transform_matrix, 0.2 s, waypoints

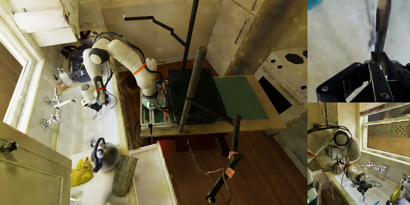R 503 -20 81, 2 0 -100, -98 22 -2, 12. Camera -10 757 1273, -3 -58 -81, -100 4 0
matrix: -0.219 -0.976 0.022 0.503 -0.976 0.218 -0.004 -0.020 -0.001 -0.022 -1.000 0.081; gripper: 0.012

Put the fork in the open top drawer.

matrix: -0.219 -0.976 -0.004 0.491 -0.976 0.219 0.000 -0.020 0.001 0.004 -1.000 0.100; gripper: 0.000
